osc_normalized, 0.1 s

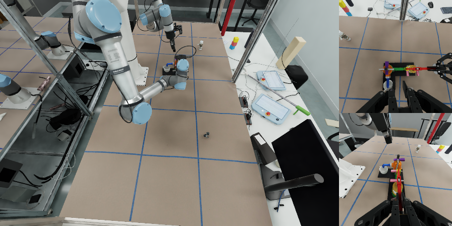R 447 -133 188, -2 66 -75, 100 7 4, 12. L 389 35 288, 26 2 -97, 7 -100 0, 26. Camera 402 -1118 1009, -2 56 -83, 100 6 1

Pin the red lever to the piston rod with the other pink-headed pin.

[0.000, 0.001, 0.012, -0.034, -0.001, 0.000, 1.00, 0.000, 0.000, 0.000, 0.000, 0.000, 0.000, 0.42]
